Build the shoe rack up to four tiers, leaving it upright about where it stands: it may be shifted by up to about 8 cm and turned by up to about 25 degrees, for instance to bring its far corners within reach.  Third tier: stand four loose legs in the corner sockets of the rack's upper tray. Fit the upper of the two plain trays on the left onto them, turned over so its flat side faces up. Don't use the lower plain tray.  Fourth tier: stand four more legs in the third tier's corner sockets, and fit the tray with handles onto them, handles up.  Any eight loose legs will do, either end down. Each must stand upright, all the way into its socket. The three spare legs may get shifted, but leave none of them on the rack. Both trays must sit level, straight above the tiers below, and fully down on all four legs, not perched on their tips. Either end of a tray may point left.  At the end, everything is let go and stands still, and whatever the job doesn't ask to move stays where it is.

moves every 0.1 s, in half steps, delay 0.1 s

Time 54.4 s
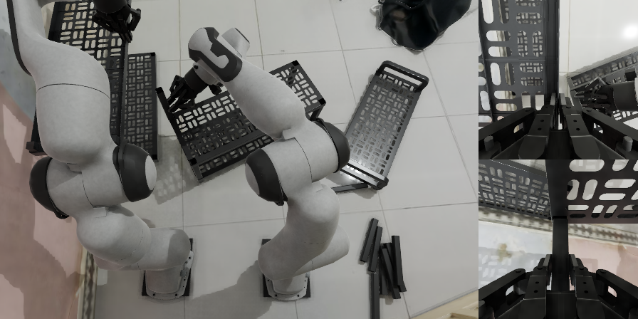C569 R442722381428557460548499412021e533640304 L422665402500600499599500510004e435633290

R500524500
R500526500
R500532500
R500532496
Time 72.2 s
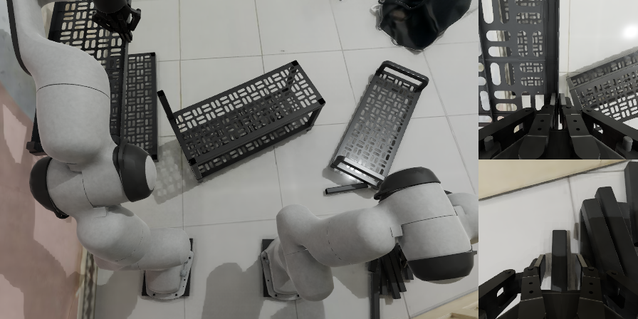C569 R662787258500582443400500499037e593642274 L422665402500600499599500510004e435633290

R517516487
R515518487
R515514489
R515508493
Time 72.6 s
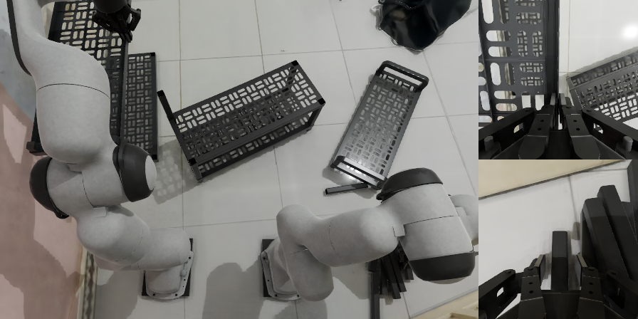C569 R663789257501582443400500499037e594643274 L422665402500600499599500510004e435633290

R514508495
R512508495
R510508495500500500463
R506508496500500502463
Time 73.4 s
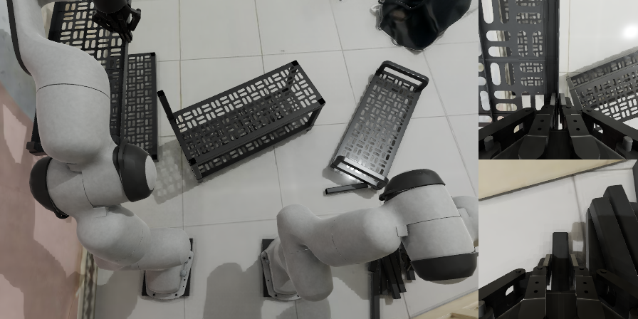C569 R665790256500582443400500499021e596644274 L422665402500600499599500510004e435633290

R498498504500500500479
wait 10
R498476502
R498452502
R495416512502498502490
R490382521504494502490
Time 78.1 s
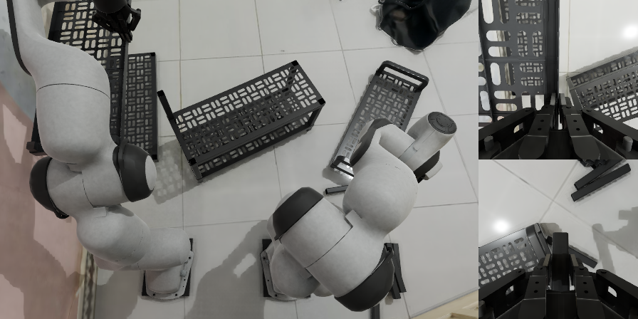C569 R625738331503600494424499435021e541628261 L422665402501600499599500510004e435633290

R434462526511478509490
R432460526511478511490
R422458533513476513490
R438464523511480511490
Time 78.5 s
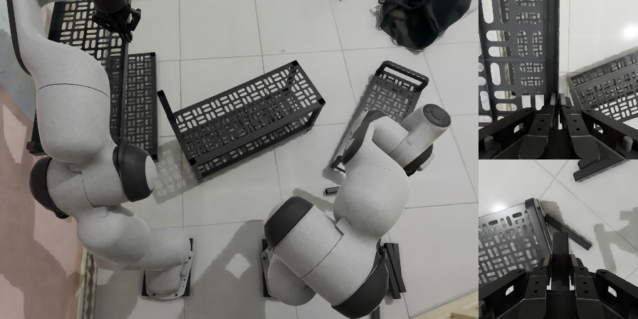C569 R615734338498600499431499428021e539629257 L422665402501600499599500510004e435633290

R436462523511478511490
R432460524511478513490
R422458529511476515490
R438462521509480511490
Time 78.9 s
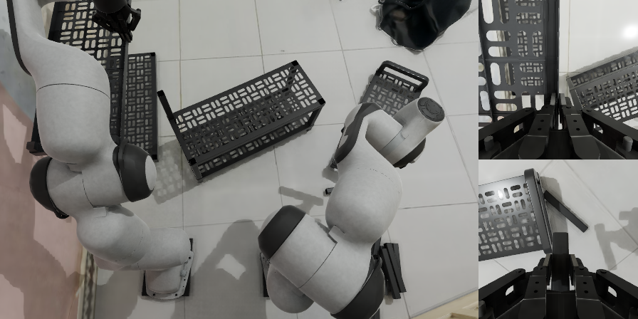C569 R604730345492600504439498421021e537630254 L422665402501600499599500510004e435633290

R434462522509478511490
R430462522511478513490
R420460527511476515490
R435464519509480511490
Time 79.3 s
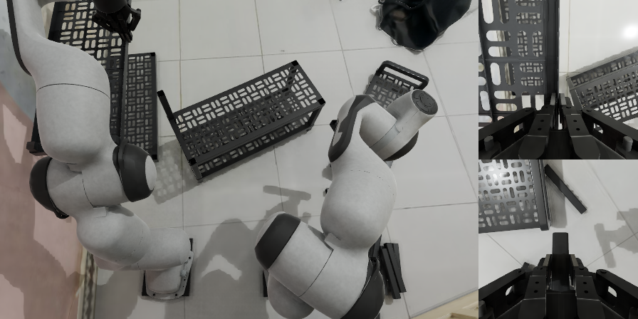C569 R595727349486599507446498416021e536630252 L422665402501600499599500510004e435633290

R433464518509478513490
R427464516509478513490
R417462519509476517490
R435468513509480513490
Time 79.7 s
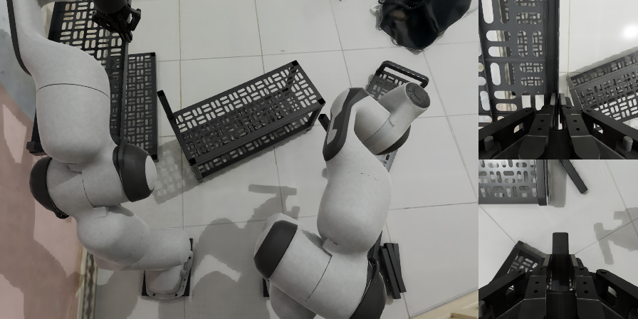C569 R584723354479597509455498411021e536630250 L422665402501600499599500510004e435633290

R431468512509478513490
R427468510507478513490
R415468513507476515490
R430470508507480513490
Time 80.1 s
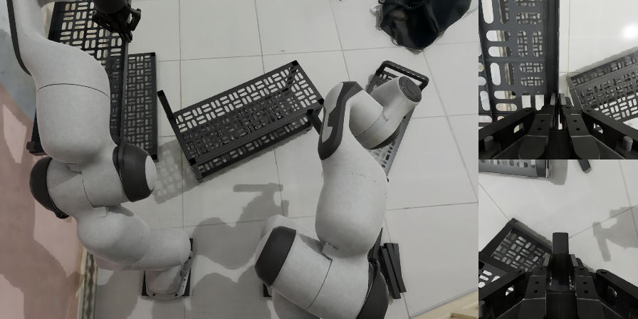C569 R573721357471595509464498407021e537630249 L422665402501600499599500510004e435633290

R428472508507478513490
R424470506507478515490
R414470507507476517490
R432474504507480513490
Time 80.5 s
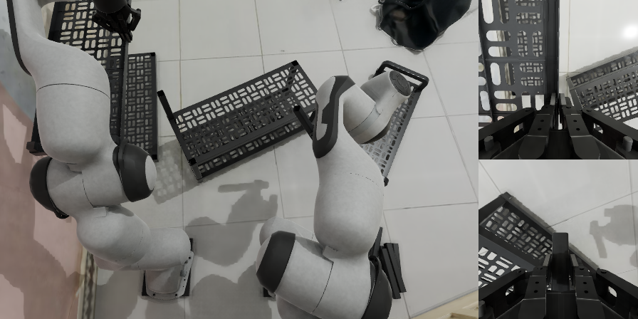C569 R561718360463593508473498404021e538630248 L422665402501600499599500510004e435633290

R430476502507478513490
R424476500505478516490
R412476499505476518490
R432478500505480514490
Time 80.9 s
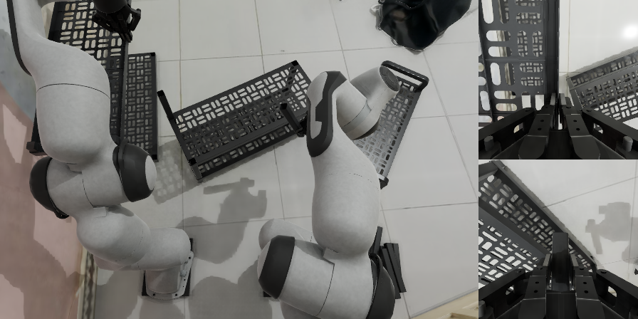C569 R549716361456590506483498402021e539630247 L422665402501600499599500510004e435633290

R430480498505480514490
R425480496503478516490
R413480497503476518490
R432482498503480514490
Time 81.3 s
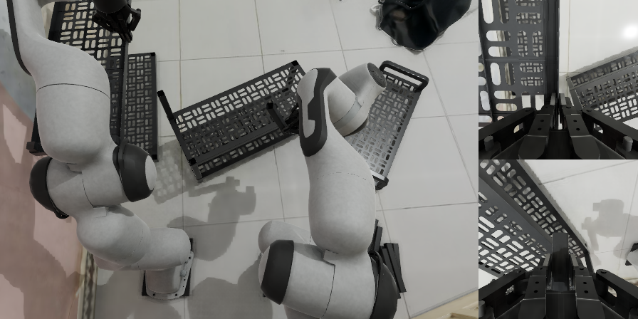C569 R537714361449586502492498400021e540630247 L422665402501600499599500510004e435633290

R429486496503478516490
R427486494501476518490
R417486491502474520490
R435488493501480516490
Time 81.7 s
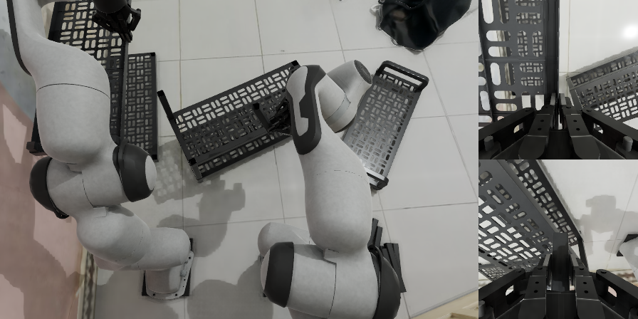C569 R525713360443582497502498400021e541630248 L422665402501600499599500510004e435633290

R431488490501480516490
R427488486501478516490
R416488483499476518490
R435490485501480514490
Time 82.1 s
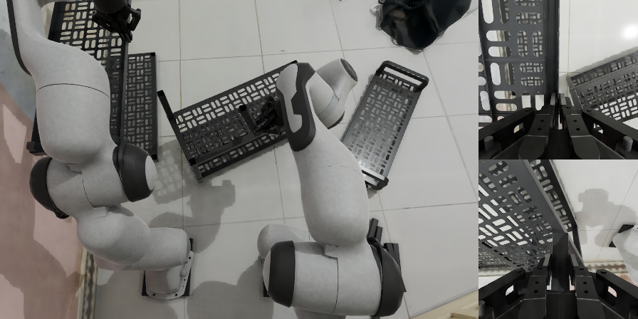C569 R513713358438578491512498401021e542630249 L422665402501600499599500510004e435633290

R432490484499480516490
R428490482499478516490
R418490479499476518490
R436492483501480516490
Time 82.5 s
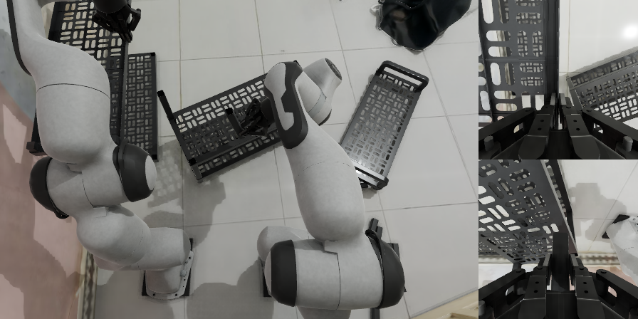C569 R501712355434573484521497402021e543629251 L422665402501600499599500510004e435633290

R436492479499482516490
R434492473499482516490
R423492466499480516490
R440494473499484512490
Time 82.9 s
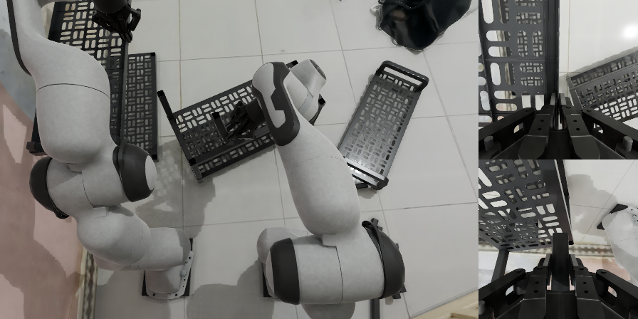C569 R490712351431568477530498405021e543629253 L422665402501600499599500510004e435633290

R437494469499484512490
R437494465499484514490
R428494460497482516490
R443496467499484514490
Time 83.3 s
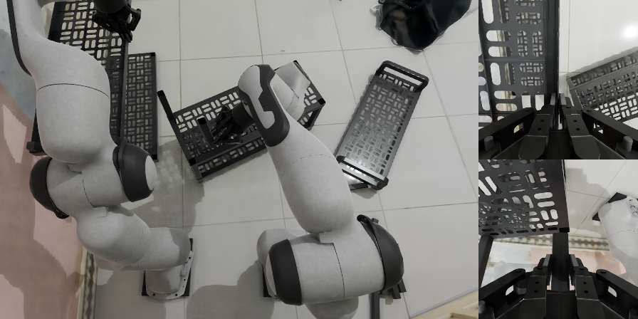C569 R479712346429564470537497407021e543629254 L422665402501600499599500510004e435633290

R441504465499484512490
R441510465499484514490
R441512467499486514490
R458526475499488510490
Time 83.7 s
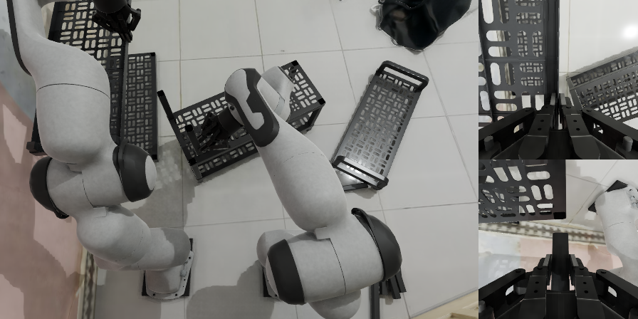C569 R469713340429560463544497410021e542629257 L422665402501600499599500510004e435633290

R479536488501494508490
R494542499502498506490
R500540504504500506490
R502532504504500504490
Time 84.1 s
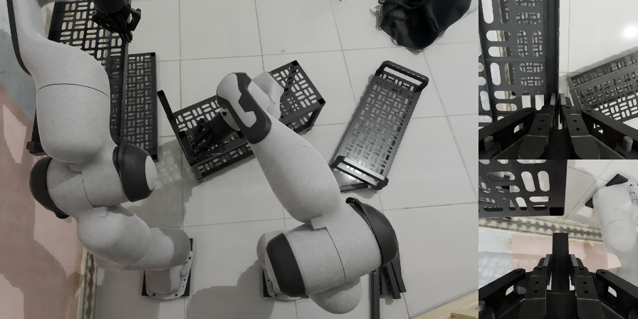C569 R466718338429557459547497412021e542628260 L422665402501600499599500510004e435633290

R502526504506500503490
R502524504506500503490
R502522504506502501490
R502524504506502501490
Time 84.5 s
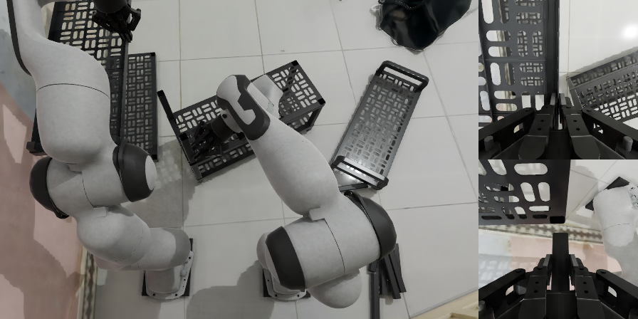C569 R466721338429557459548497412021e542628263 L422665402501600499599500510004e435633290

R502524502506502501490
R502520502506502501490
R504514502506502503490
R504510504506502503490
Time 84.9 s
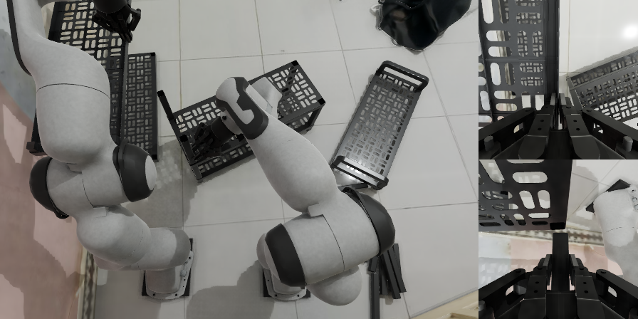C569 R465724338429557459548497412021e542628264 L422665402501600499599500510004e435633290

R504506504506502501490
R504506504506502501490
R504504504506502501490
R504504502
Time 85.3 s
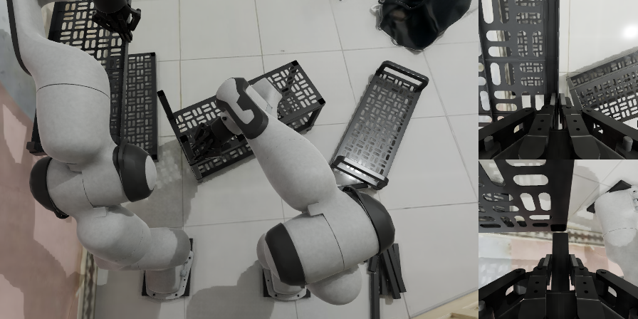C569 R465724338428557460547498412021e542628264 L422665402501600499599500510004e435633290

R504502500
R504500500
R504498500
R504496498
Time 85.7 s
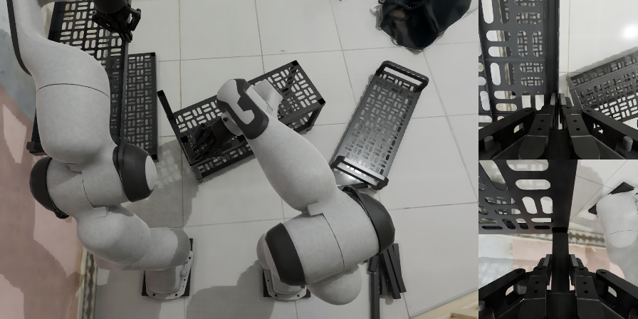C569 R466725338428557461547499412021e542628264 L422665402501600499599500510004e435633290

R504496498
R504496498
hold
hold
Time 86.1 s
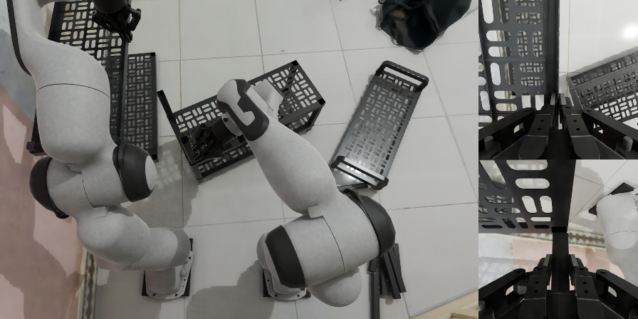C569 R466725338428557462547500412021e542628263 L422665402501600499599500510004e435633290

hold
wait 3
R496502500
R492506501
R492508501
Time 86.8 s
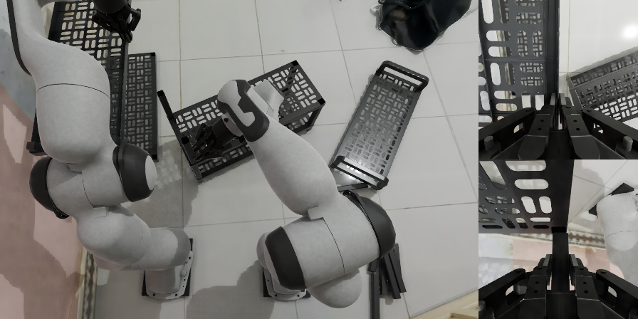C569 R466725338428557462547500412021e541628263 L422665402501600499599500510004e435633290

R494508500
R496508504
R499508506
R499506506
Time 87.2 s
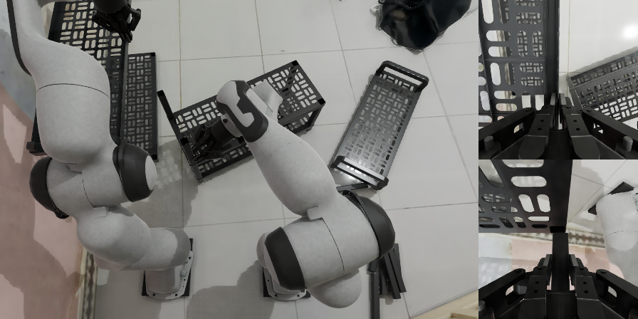C569 R466725338428557462547500412021e541628263 L422665402501600499599500510004e435633290

R499506506
R499508506
R498510504
R496512504
R496514502
R498518500
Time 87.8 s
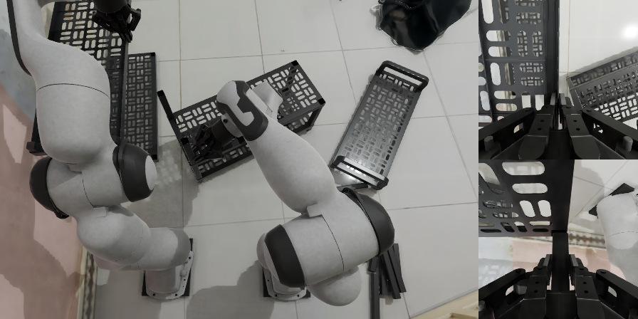C569 R466727338428557462546499411021e541628264 L422665402501600499599500510004e435633290

R500520500
R502516498
R502518498
R504522498
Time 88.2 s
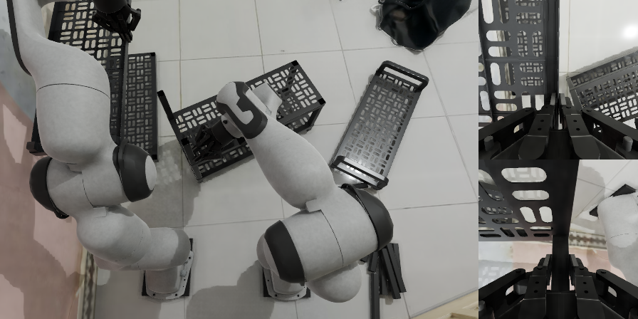C569 R465728338427557461546499411021e541628266 L422665402501600499599500510004e435633290

R504522498
R504524498
R504520498
R504516498
